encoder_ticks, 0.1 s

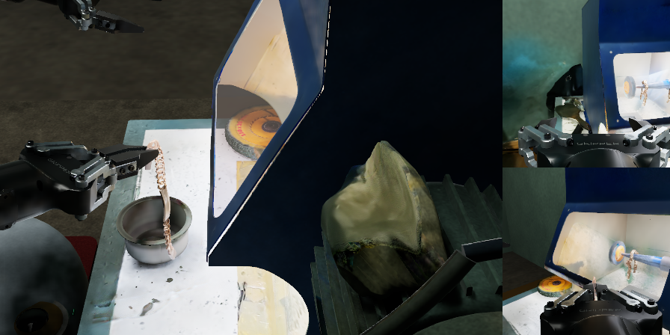R joints -93 29 6 123 29 16 1, 326 -83 196, 68 70 -22, 72 -70 1, 6. L joints 123 -80 -35 -134 -8 -7 3, 305 212 220, 96 -13 -24, -14 -99 -1, 103. Camera 413 -590 546, 2 81 -59, 100 -3 0
993,2375,2118,3442,2377,2226,2063,6,3448,1143,1650,526,1952,1968,2086,103

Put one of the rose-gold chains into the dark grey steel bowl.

1011,2375,2101,3478,2371,2179,2048,0,3448,1143,1650,526,1952,1968,2086,103
